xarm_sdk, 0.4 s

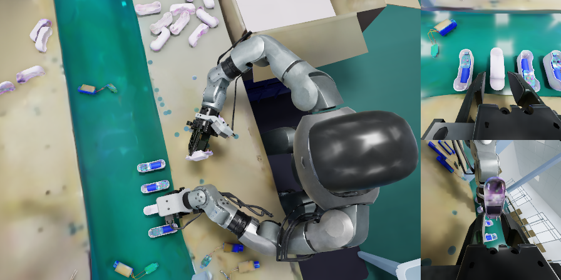R 289 -86 118, 46 88 -10, 58 -22 78, 25. L 404 44 32, 76 5 -65, 7 -100 0, 39. Camera 266 48 864, -3 -21 -98, -99 16 0
right.set_servo_cartesian([289.0, -85.9, 118.5, 97.2, -37.8, 148.0])
right.set_gripper_position(260)
left.set_servo_cartesian([403.7, 44.1, 31.9, 179.8, -49.4, 4.0])
left.set_gripper_position(408)

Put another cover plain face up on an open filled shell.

right.set_servo_cartesian([289.0, -85.9, 118.6, 97.2, -37.8, 148.0])
right.set_gripper_position(0)
left.set_servo_cartesian([387.2, 36.7, 72.4, 171.5, -47.0, 11.8])
left.set_gripper_position(519)
